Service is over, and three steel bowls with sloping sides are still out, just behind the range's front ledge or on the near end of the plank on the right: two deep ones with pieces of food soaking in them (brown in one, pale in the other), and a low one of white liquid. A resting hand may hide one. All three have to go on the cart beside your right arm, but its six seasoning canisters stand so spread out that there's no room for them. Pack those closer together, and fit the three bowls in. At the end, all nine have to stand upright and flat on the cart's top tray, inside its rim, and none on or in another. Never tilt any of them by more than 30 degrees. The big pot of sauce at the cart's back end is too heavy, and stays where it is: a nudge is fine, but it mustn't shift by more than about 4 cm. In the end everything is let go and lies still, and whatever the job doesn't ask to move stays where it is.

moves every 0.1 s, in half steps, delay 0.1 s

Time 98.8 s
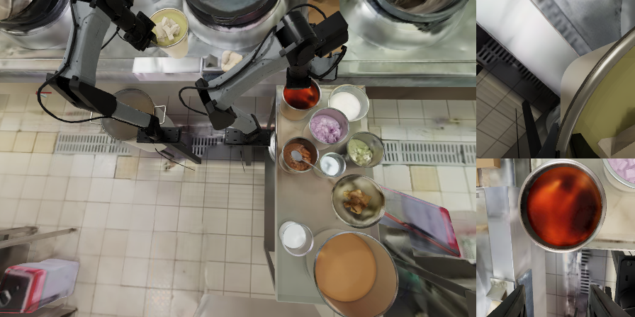C578 R540642351523594527499528404044 L417648391510595530569472567007

R402516599496440500500 L633516446492560505495
R388514584496442498500 L626522453492554505495
R381514573496442498500 L621530463492548505495
R373516553496442496500 L596536480496534504495
R368516542496442496500 L575538490498524504495
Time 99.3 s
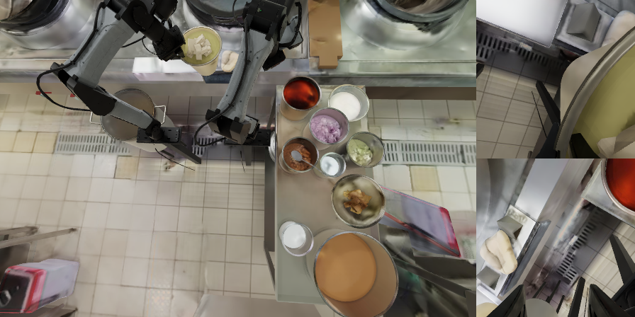C578 R513641371508593535548527417044 L441650379520595522590473535007

R374514523496448496500 L542548498496514504495
R383514512497452494500 L518566500493506509495
R410514505497466494500 L504558502491502511495
R434514503497476494500 L504536502493502509495
R466516506496490496500 L506518503497502506495
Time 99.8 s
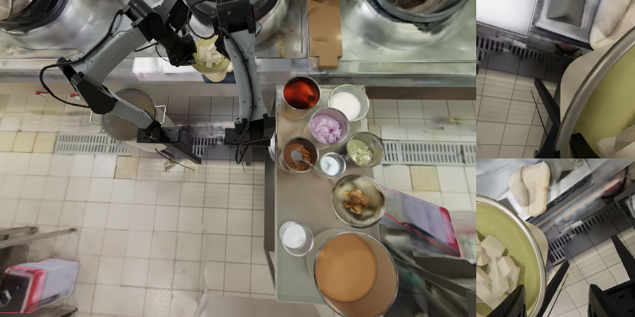C578 R486641373494593536579527444044 L448656377522595521592472529007

R487516509 L507518505497502506495
R497516512 L507518505497502506495
R497516512 L507516505497502506495
R497516512 L507516505497502506495
R497516512 L506512503
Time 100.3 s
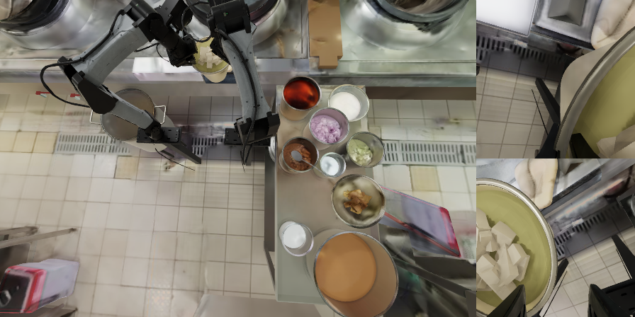C578 R483641373493593536580526447044 L448657377521596520592474529007

R497514510 L502504504
R499508506
R498504502
hold
hold
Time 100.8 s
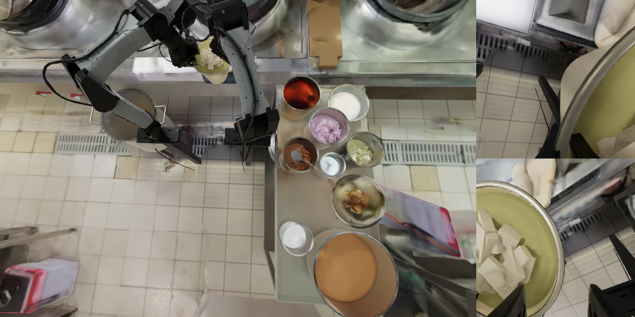C578 R483643374495594534580524446044 L448659377520596518593476528007

hold
hold
hold
L500496502
L502496502
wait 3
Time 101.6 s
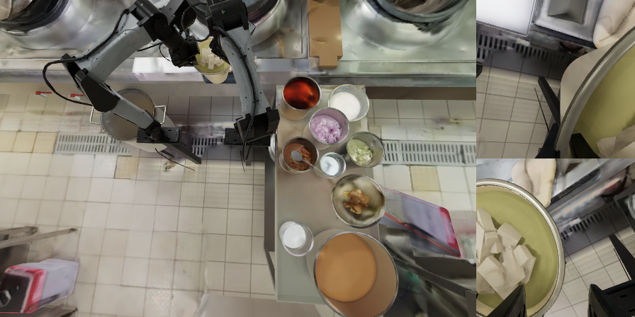C578 R483643374495594534580524446044 L449658378520596519593475528007

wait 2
R502518500492498505500
R504536502485496510500
R499556506481492512500
R487564511481488514500
R481560512487488511500
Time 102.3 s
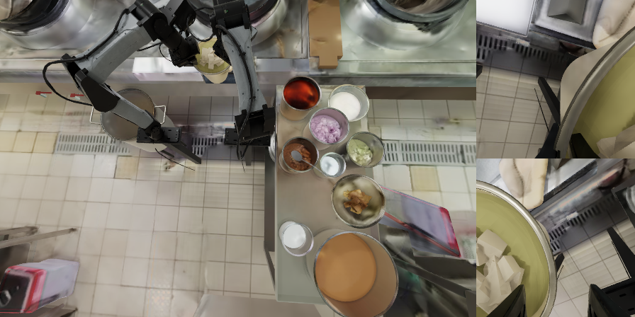C578 R484650375493596528580522444044 L449658378520596519593475528007

R481550510493492509500
R485538508497494506500
R486530505498496504500
R490512503
R490500503
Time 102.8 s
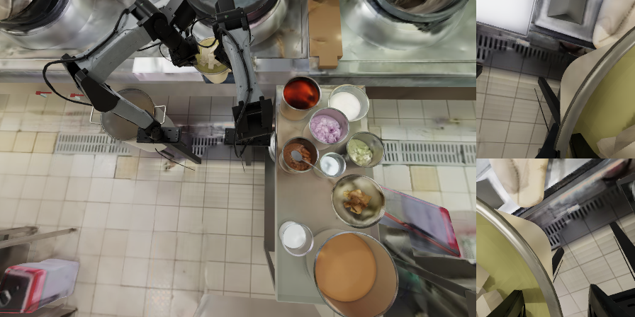C578 R481660378490596524581522445044 L449658378520596519593475528007

R492494503498498504476
R492494503498498504476
R494492501500498504488
R494490501
R494488501
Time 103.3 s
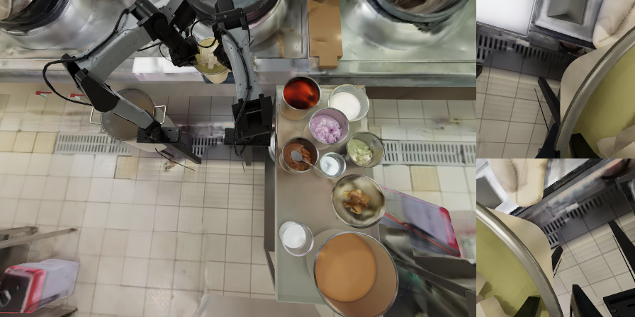C578 R481661379490597523581521445021 L449658378520596519593475528007

R494490501
R494488501502500504480
R496490502502500504480
R498490502502500502494
R498490502502500502494
R498492502502500502494
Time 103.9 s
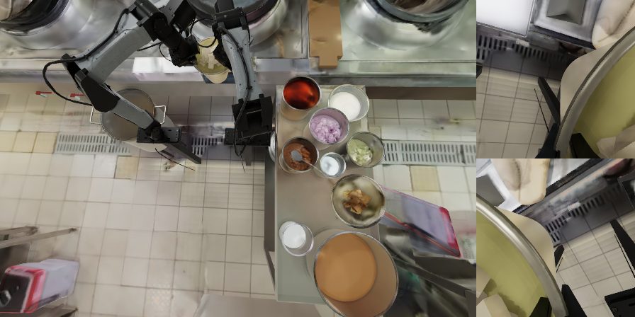C578 R481661379489597523581522446007 L449658378520596519593475528007

R498494500 L498504498
R498496500 L498504498
R498496500 L498504498
R498496500 L498504498
R496496500 L498504498
R496496500 L498504498
R498496500 L498504498
R498496500 L498504498
R498496500 L498504498
R496496500 L498504498
R496496500 L498504498
R498496500 L498504498
R498496500 L498504498
R498496500 L498504498
R496498500 L498504498
R496498500 L498504498
L498504498
L498504498
L498504498
L498504498
L498504498
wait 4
L498502500500500500523
L498502500500500500523
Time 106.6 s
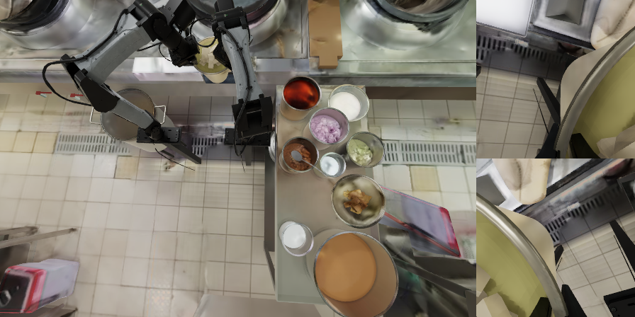C578 R480660379488597523581523446007 L449658378521596519593474528009

L500500500500500500516
R510504503499498494494 L502492502
R512506503499498492494 L502492504
R510506503499498492494 L502492504
R510506503499498492494 L500476500
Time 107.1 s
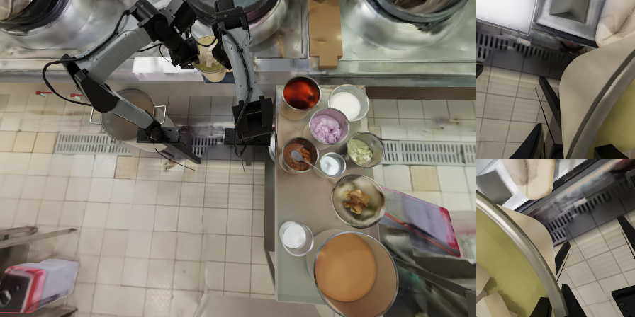C578 R479659378485596523579526445007 L448659377520596518593476528028

R508506503499498492494 L495460494
R506506503499498494494 L491438493
R504504502 L489426491
R502482502 L490430499
R500460500 L490444505504496496500
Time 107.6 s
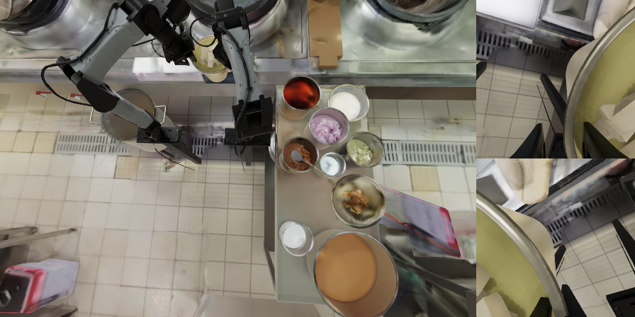C578 R480659379488596523581523446007 L446650375520596518593476528028

R506438499500504500494 L472464523502486498517
R512428501502508502494 L452476541500476500517
R538436496504522502494 L422486562498462502509
R564446493506536501494 L399492577500452504500
R600454473514558499494 L369510590500444516500
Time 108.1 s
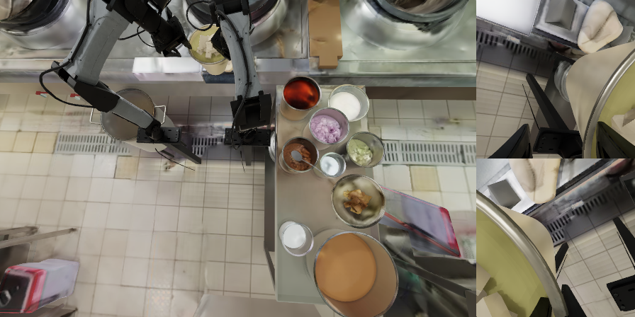C578 R481648379486596523578526444007 L444640378530593519587465535047

R637454462519576492494 L332526604502432534500
R669460442520598482494 L312540606505428552500
R699466425517618468493 L286552609509420571500
R500500500500500500492 L500500500500500500500
R500500500500500500494 L500500500500500500500
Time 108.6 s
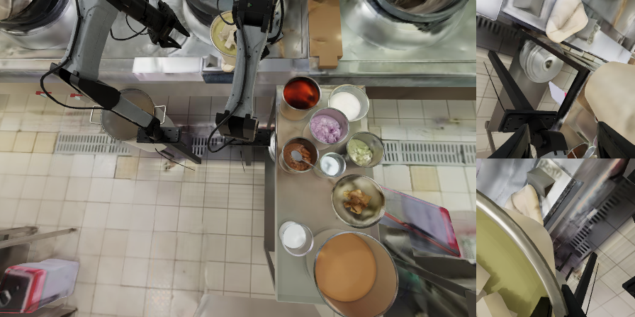C578 R501640374494593538550535421007 L441636385545588516575454547047

R465510512496484521494 L555486466494522481500
R517502492501514506494 L512496485493508493500
R501500490502506502494 L505498491496504496500
R491502491 L505498493498504496500
R493504493 L505498493498504496500
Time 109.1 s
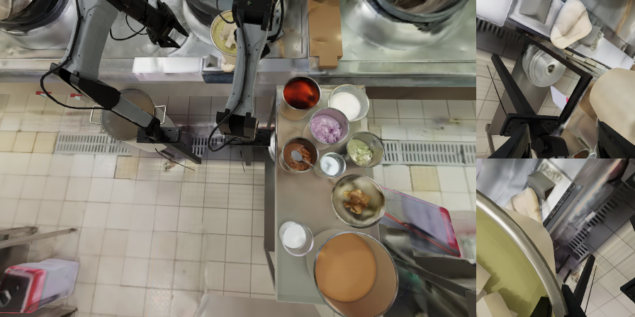C578 R499641376490593536553536423007 L443635383547587514575452545047

R493504495 L505498493498504496500
R493506495 L503498494
R494506497497500506494 L502498496
R494508499496500504494
R496508498
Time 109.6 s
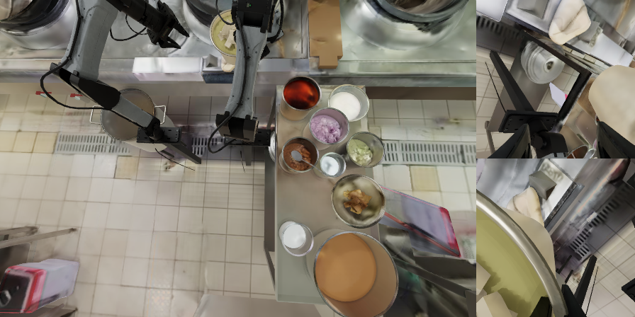C578 R499640375490592537552537423007 L444635382549587512575452545047

R498506498
hold
hold
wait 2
R516498496500510500494
R531494493500520500494
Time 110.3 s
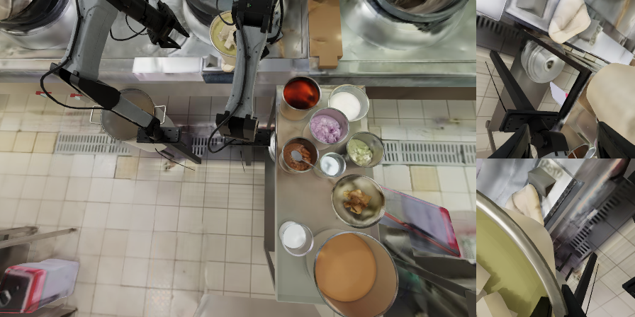C578 R499641375488592537552537423007 L444635382549586512575451544047

R560488482498540498494
R581482471497554494494
R601474461501568490494
R610468456503576486494
R611468442500580482494
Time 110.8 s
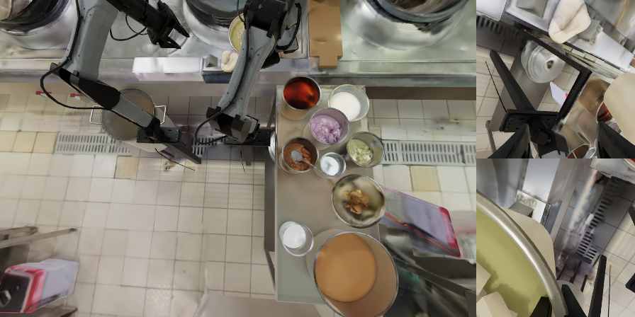C578 R513641369500594535523534409007 L444635382549586512575451544047

R605470431496582482494
R600472421496584484494
R598472413497584486494
R591476406497584488494
R584478401497584490494
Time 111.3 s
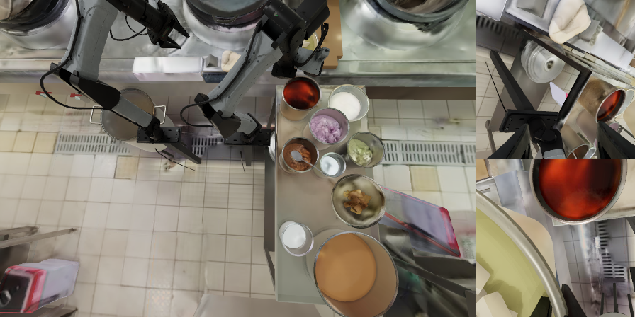C578 R534639354522594527471532410007 L444635382549586512575451545047

R576480396497584492494
R571482392495584492494
R555484396497576490494
R544486401497568486494
R537484396495568486494
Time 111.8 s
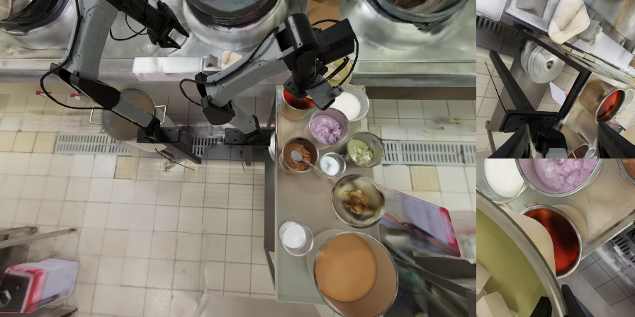C578 R547639333532594511427532440007 L444635382549586512575451544047

R532488386493572491494
R525490373493578495494
R524488363494582497494
R513486354492584499494
R505480351490584497494
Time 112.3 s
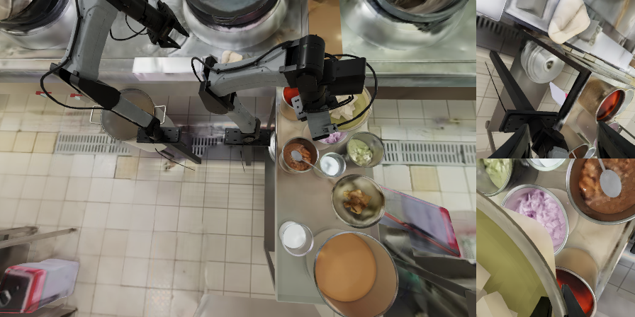C578 R551640309533594495406532485007 L444635382549586512575451544047

R488476348489584495494
R474474346487584495494
R460476351488582499494
R453478358488578499494
R455498374493566507494
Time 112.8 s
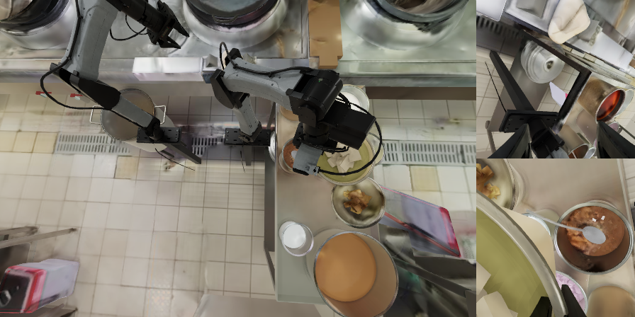C578 R545640280523595480413529539007 L444635382549586512575451544047

R458514386497556512494
R464542407495544513494
R466560423493536509494
R465588449491526509494
R459608470493520511494
